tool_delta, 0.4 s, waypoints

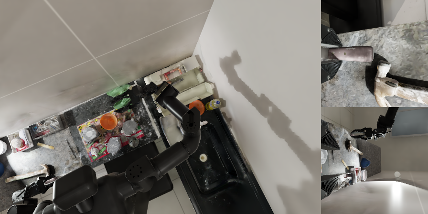R -259 1115 157, -89 21 -40, -41 0 91, 45. L -719 1406 -293, 22 97 14, -35 -6 94, 25. Camera 1490, 0 99 14, 100 0 0

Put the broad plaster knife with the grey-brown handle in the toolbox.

R500500500500500500501 L414541479474500546475
